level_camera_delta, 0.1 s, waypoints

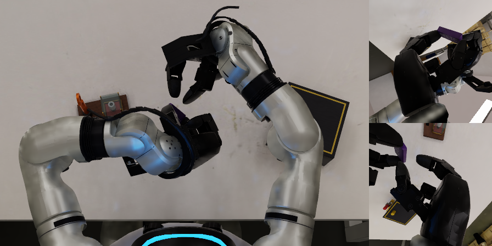R -10 716 312, -24 60 -76, -60 53 60, 25, tips 5 69 130, 3 103 127, -40 44 61. L -20 728 277, -21 33 92, -55 -82 17, 42, tips -4 -61 132, -5 -111 135, -41 -42 56. Camera 874, -1 94 34, 100 1 0

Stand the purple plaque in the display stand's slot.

R499503496500500500497t500499500i500500500 L500500501499499499490t500500500i500499500
